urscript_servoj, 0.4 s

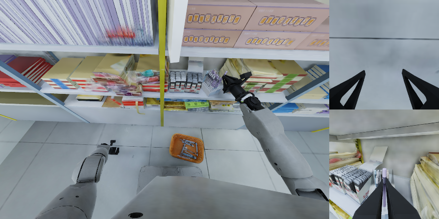R joints -1 -44 6 109 -45 -7 4, 648 -304 755, 93 36 7, 36 -93 0, 7. L joints 17 25 -4 -6 -4 22 27, 308 576 49, 0 0 -100, 0 -100 0, 89. Torso joints -611. Base. Camera 159 61 1153, 53 0 -85, 2 -100 1
servoj([-0.0111, -0.7687, 0.0976, 1.9067, -0.7828, -0.1186, 0.0680]) # right
rq_move(234) # right
servoj([0.2923, 0.4428, -0.0659, -0.1125, -0.0658, 0.3767, 0.4665]) # left
rq_move(3) # left
set_torso([-0.611])
set_base([0.000, 0.000, 0.0000])

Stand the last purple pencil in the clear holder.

servoj([0.0019, -0.7671, 0.0982, 1.8964, -0.7754, -0.0987, 0.0748]) # right
rq_move(249) # right
